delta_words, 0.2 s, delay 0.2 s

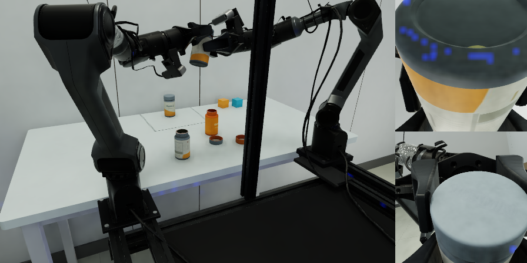R 13 91 779, -87 9 -48, -44 26 86, 50. L 13 52 791, 81 -17 55, -51 25 82, 50. Camera 446, 0 40 92, 100 0 0

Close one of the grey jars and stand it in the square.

R right 0 close 7 L left 1 down 2 near 1 tipaway 0 close 6
